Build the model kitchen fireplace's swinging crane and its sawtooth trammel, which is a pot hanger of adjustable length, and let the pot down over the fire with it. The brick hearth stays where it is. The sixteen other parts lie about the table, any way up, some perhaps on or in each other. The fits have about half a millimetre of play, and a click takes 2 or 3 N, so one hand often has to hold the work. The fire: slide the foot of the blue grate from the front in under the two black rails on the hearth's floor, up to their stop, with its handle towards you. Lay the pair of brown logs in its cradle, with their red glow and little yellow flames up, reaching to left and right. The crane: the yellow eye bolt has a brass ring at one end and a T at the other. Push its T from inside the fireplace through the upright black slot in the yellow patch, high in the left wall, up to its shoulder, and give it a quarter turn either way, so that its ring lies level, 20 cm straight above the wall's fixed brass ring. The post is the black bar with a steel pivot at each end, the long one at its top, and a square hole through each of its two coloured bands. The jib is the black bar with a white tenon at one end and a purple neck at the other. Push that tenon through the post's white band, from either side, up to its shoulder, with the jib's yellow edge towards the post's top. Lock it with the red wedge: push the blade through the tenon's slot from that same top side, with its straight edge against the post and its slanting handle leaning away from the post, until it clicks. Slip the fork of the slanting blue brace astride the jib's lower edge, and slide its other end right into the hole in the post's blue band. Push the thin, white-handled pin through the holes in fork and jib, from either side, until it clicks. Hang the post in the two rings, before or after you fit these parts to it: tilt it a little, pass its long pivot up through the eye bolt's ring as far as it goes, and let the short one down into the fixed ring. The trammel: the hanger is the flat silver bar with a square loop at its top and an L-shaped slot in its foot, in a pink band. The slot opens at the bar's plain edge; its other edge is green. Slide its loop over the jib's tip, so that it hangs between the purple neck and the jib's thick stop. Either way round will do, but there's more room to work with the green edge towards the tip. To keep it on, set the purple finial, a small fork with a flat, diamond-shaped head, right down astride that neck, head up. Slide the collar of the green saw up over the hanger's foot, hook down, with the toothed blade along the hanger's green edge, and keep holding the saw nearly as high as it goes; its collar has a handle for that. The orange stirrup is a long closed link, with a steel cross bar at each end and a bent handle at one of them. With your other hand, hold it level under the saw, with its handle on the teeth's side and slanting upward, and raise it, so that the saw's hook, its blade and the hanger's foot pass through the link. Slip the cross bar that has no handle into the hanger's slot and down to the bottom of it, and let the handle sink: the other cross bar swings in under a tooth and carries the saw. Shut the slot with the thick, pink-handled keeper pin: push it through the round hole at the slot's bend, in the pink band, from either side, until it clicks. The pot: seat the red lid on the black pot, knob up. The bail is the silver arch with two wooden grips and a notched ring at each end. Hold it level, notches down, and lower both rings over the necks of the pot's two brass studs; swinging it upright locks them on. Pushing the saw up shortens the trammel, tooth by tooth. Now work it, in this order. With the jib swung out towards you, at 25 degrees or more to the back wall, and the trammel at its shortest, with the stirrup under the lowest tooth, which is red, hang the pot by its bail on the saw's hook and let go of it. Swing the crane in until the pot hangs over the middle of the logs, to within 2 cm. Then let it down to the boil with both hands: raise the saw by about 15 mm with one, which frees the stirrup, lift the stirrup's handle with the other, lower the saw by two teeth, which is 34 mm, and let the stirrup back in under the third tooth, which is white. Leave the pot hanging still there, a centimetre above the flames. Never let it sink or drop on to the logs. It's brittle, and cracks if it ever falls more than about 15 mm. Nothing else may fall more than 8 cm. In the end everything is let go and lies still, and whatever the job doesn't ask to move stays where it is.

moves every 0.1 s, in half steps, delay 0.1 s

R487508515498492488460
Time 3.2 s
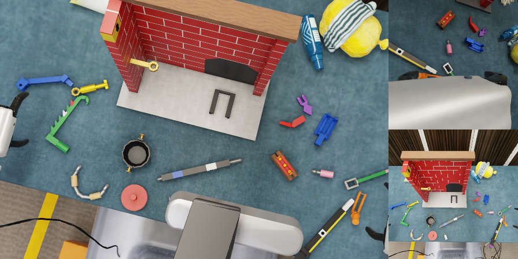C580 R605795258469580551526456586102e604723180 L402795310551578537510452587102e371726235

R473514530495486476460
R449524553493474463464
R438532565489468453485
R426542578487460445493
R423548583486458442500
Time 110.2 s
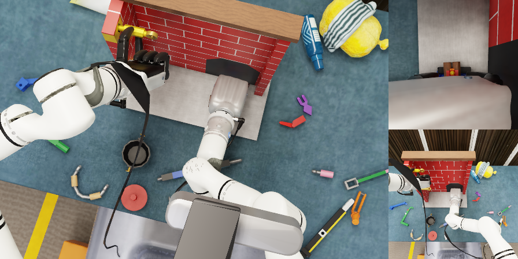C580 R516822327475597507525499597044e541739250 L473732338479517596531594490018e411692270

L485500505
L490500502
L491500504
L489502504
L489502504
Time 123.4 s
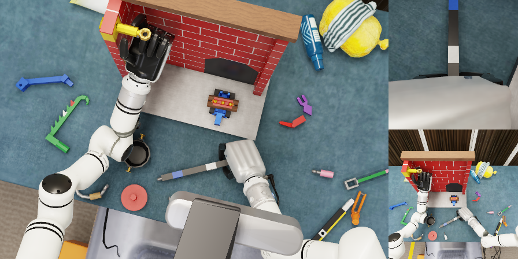C580 R520836287451586489476499597016e581747230 L470735338458410506548484586024e432760261

R502500500500500500488 L502506502
L502506502
L502506502
L502506502
L502504502
L502504502
L502506502
L502506502
L502506502
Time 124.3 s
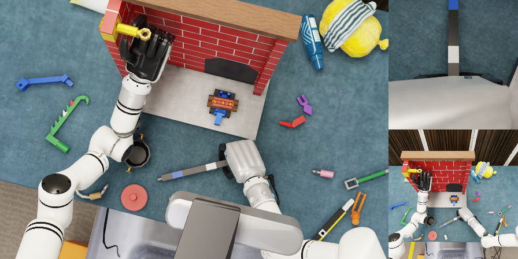C580 R520836287451586489476499597016e582747230 L470735338458410506548484586024e432760261

L502504502
L502504502
L502504502
L502504502
L502504502
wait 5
R500480500 L509512492487506498507
R500462500 L518524486475514499507
R504432497504494497490 L529542474458524494506
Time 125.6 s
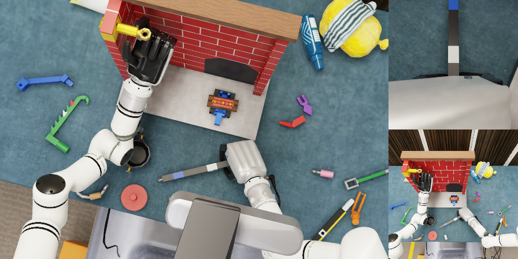C580 R520835286451587488476500597016e583744230 L472737338459410513551489586026e427760261

R512418489505490495490 L536552464448528494500
R540410474513474483490 L549566449437534492500
R563414457519460474490 L552572443431536493500e427482484
R571430447522456469490 L558576431429538492500e439474492
R570446441520458467490 L559576425431538493500
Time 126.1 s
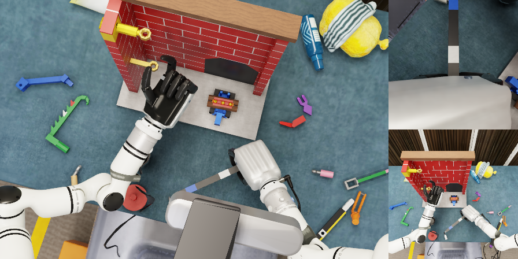C580 R529815280466594490455494589016e592725228 L484753327466432565571526565027e407759255

R551460447517464472490 L559576419431536493500
R538468456514470477490 L559576415432536495500
R520478467509478484490 L559572407432536495500
R512484477508484488490 L556568403434536495500
R502492489505490495490 L557562399438536494500
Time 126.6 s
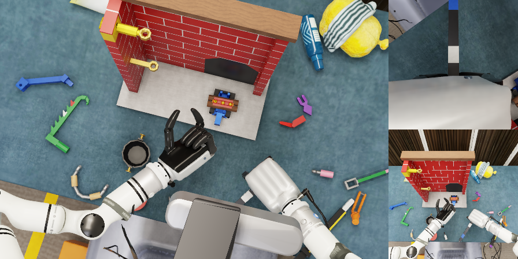C580 R539806269488599496432495573016e598710220 L498773305490486598587547516028e399752256

R499496496 L555560399440534496500
L555556395438534496500
L552552394438536496500
L552548392440536496500
L548548395440534496500
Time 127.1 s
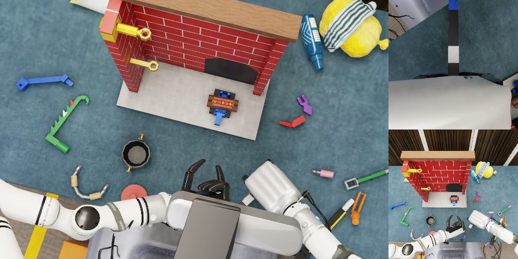C580 R539805268490599497429495571016e598709220 L512789278520542589586537464028e399743263

L546544403444532495500
L544540414448530494500
L540540433456524496500
L537538450465518497500
L530532476479512498500
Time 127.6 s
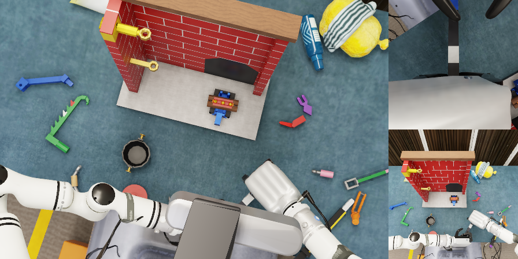C580 R539805268490599497430495571016e598709220 L522800257540574554573509433028e405745265

L524526495489506498500
L513514504
L506504501
hold
hold
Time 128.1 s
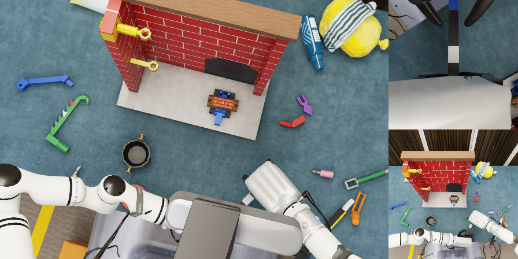C580 R539805268490599497430495571016e598709220 L525804255543578546571503429028e410749265

hold
L508508509
L513516516
L510512510
L510510508
L510512508
L510514510502500500500
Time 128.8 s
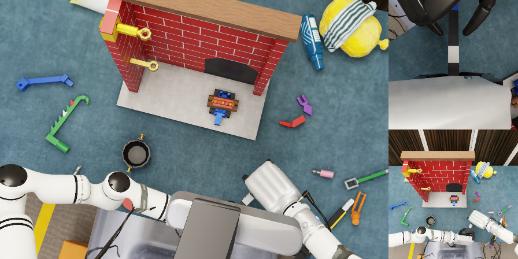C580 R539805268490599497430495571016e598709220 L528807257543578546571503429028e412750265

L507508505
L507506505
L508508509
L508510509
L505506505502502500494
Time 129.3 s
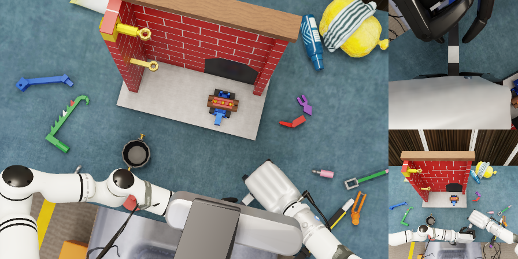C580 R539805268490599497430495571016e598709220 L529810259543577547571503430028e414752265

L502504502502502500494
L502502502500500500488
L502504502500500500491
L502502502500500500481
L500500502500500500485
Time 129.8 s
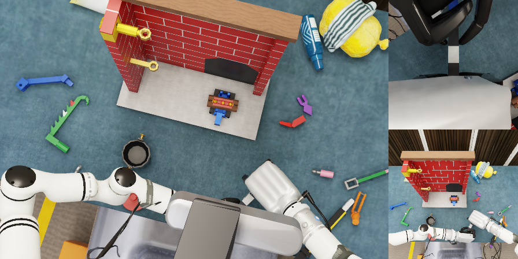C580 R539805268490599497430495571016e598709220 L530811259543577547571504429016e415753265

L500498500500500500489
L500498500500500500489
L500500500500500500489
L500500500
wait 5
R500500500500500500514
hold
hold
R500500500500500500493
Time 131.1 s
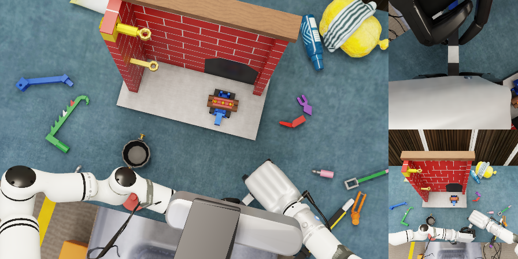C580 R539805268490599497430495571019e598709220 L530811259543577547571504429015e416753265

R500500500500500500492
hold
hold
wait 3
R500500500500500500511
R500498500500500500511
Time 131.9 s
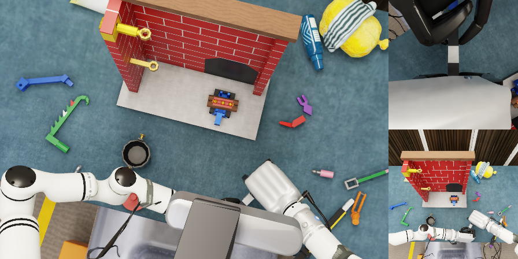C580 R539805268490599497430495571017e598709220 L530811259543577547571504429015e416753265

R500496500500500500514
R502496500500502498513
R504484501500502498508
R504472501
R504464501
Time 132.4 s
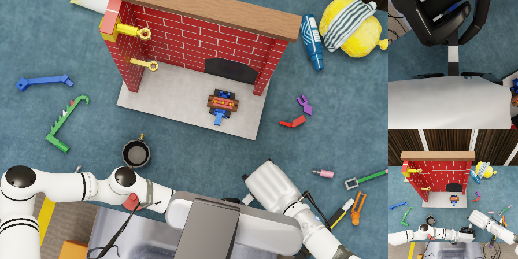C580 R539803269490599497430495571027e598706219 L530811259543577547571504429015e415753265

R504464499
R504472501 L491512516509496506490
R504478501 L480524531517492515490
R502490500 L462532556531482524490
L449530573541476531490
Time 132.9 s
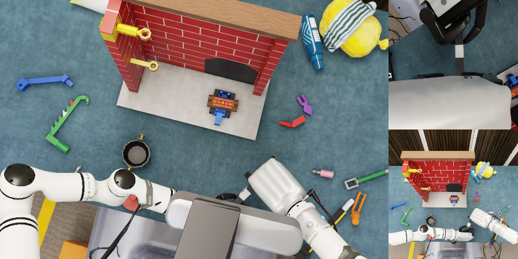C580 R539796269490599497430495571027e597699218 L527814264535576555573515434015e415750266

L437514592549468533490
L430498602555464532490
L429478602558464527490
L428466598556464524490
L429450594554462516490e503534485
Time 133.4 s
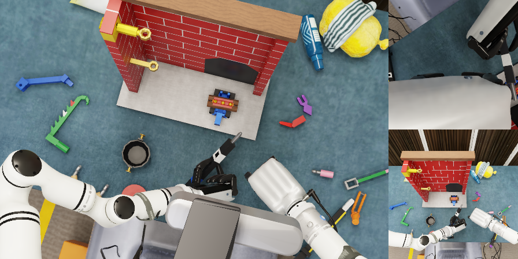C580 R539795269490599497430495571027e597698217 L511814288497546589578556473015e419743271

L432442589551462510490e495552473
L433436583545460499490
L434428580548464495490
L432420579547466491490
L433418574546466487490
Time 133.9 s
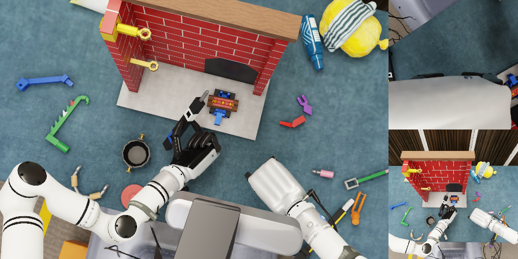C580 R540796269490599497430495571027e597698217 L495797311465504594577559525015e419751266

L436412570544468477490
L438410565542472473490
L444412558535478473490
L453416552531484471490
L469426541522490477490
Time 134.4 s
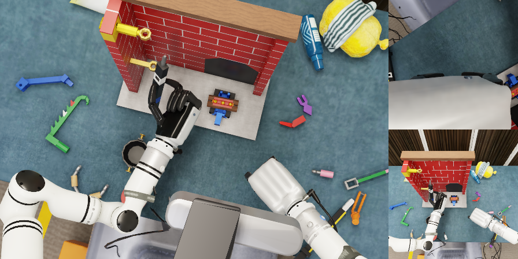C580 R540796269490599497430495571027e597698217 L481775327443485581576526559015e417756263

L476434533515494485490
L490450520508498490490
L496460513505498495490
L501480504
L500492502
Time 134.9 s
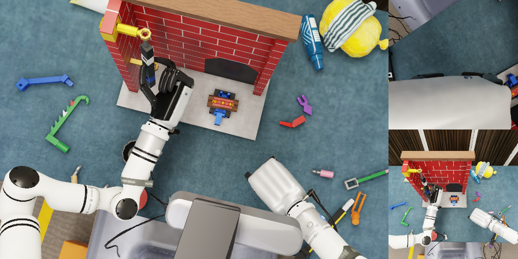C580 R540796269490599497430495571027e597698217 L477763333438484577576512564015e416753265

Le504492507
hold
hold
hold
hold
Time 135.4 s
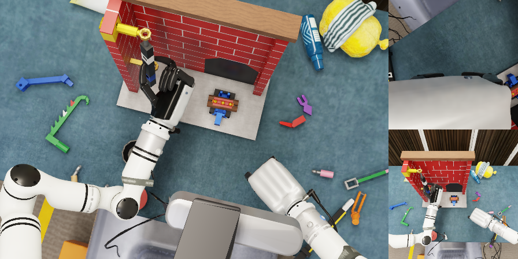C580 R540796269490599497430495571027e597698217 L477762333438484577576512564015e417752266

L500496498
L499492496500496500490
L500488498
L502488502
L503488504502500500490
L503486504
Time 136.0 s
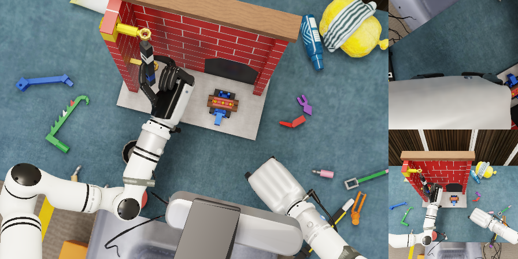C580 R540796269490599497430495571028e597698217 L477760333436484576575512565015e417752266

L503484504
L501484504504502499490
L500490502
L500490502
L501488504
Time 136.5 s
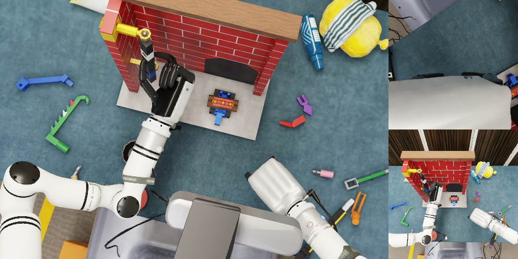C580 R540796269490599497430495571028e597698217 L477757334437483576575510565015e417750267

L501490504502500500490
L501488504
L501486504504500499490
L500486502
L500486502
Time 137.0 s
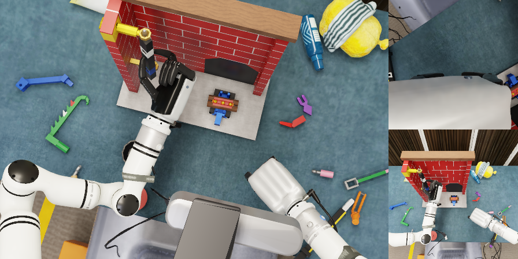C580 R540796269490599497430495571028e597698217 L477755335437482576575509565015e417749267

L500484502
L500486502
L501492506508500498490
L502494510512500498490
L502498510514498497490
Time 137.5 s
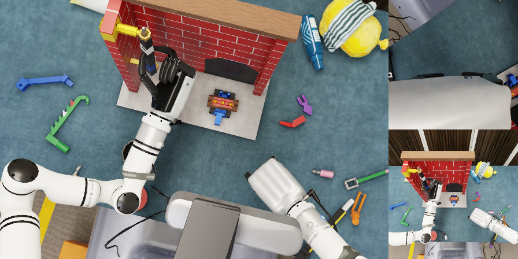C580 R540796269490599497430495571028e597698217 L477752336437480575576506565015e417749268

L504498509516498497490
L501500506510498498490
hold
hold
hold
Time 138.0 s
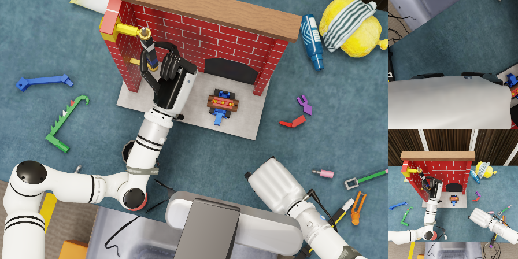C580 R540796269490599497430495571028e597698217 L478752337436476573575500566015e420751267

L500502500
L500508500502502502490
L500510500
L500512500
L500514500
L500516500
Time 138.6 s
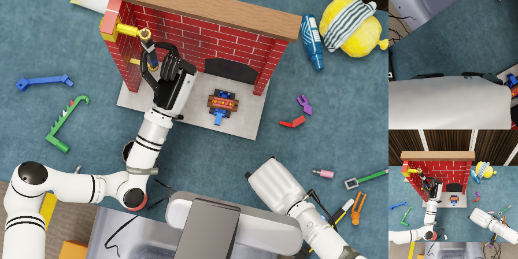C580 R540796269490599497430495571028e597698217 L478753337436474573576499566015e421752267

L500518500
L500500500500500500490
L500500500
hold
hold
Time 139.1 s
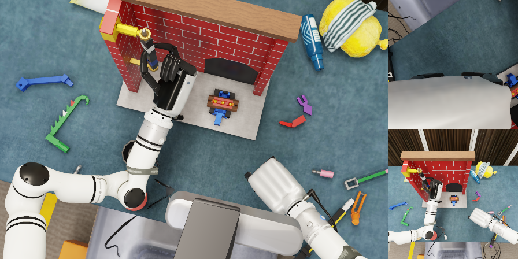C580 R540796269490599497430495571028e597698217 L478754337436474573575499566015e421752267

hold
L500494500
L500488500
L500486500
L500492500
hold
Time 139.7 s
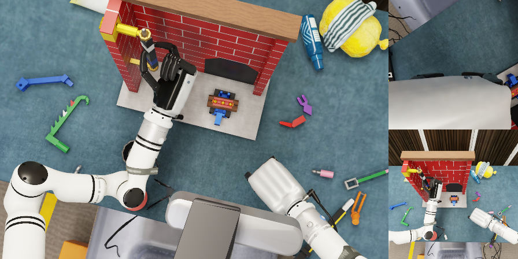C580 R540796269490599497430495571028e597698217 L478752337436474573576498565015e420751267

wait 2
L500504500
L500508500
L500512500
L500514500
L500514500
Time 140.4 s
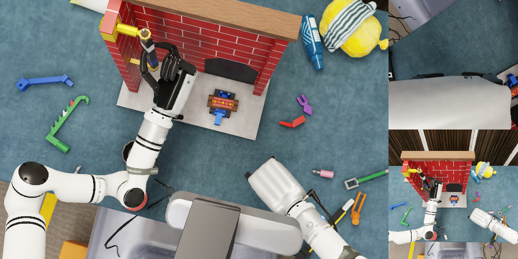C580 R540796269490599497430495571028e597698217 L478753337436474573576498566015e421752267

L500516498
L500516500
L500516500
L500510500
L502506500
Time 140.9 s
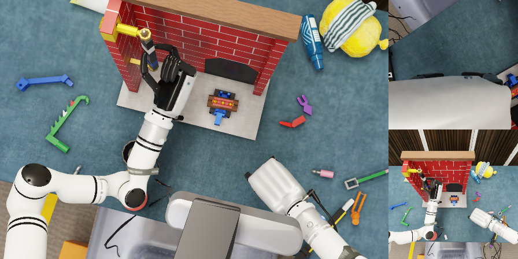C580 R540796269490599497430495571028e597698217 L478755337436474572575498566015e422753266

L502504500
hold
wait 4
L500502500498502500514
hold
hold
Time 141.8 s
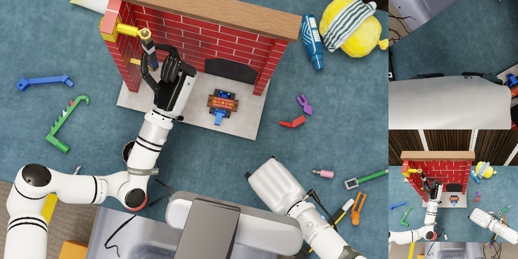C580 R540796269490599497430495571028e597698217 L478756337437474573576499565016e422753266

L498500500500500500493
L498500500500500500493
hold
hold
hold
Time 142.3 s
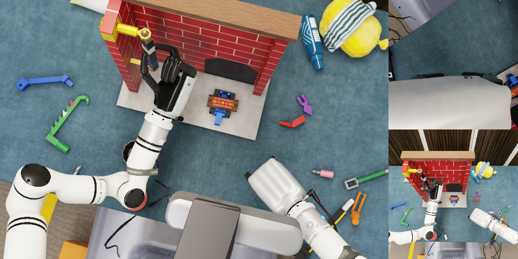C580 R540796269490599497430495571028e597698217 L478756337437474573576499565017e421753266

hold
L500500498500498500511
L502500498500498500511
L504502497500500500514
L504502497500500500512
R516508489500498500512 L510504488500500500508
R532516477500498500512 L518508480
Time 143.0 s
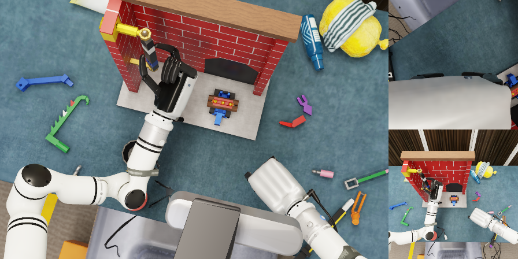C580 R540796268490599497430495571030e597699217 L478756336437474573576499565027e422754266

R562532461499500496509 L525510473
R576538450501500496505 L527510472
R590548439501502494500 L522508477
R595554432501500494500 L517506482e523500504
R594558430 L508502490e518492507
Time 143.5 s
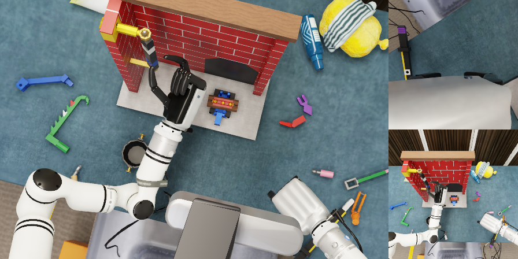C580 R556804257493600497429497570036e601703210 L483758331437474573576499565027e426757264

R595560432501500496500 L504500497
R582560441501500494500
R571560445
R549556460
R537556470502498498500
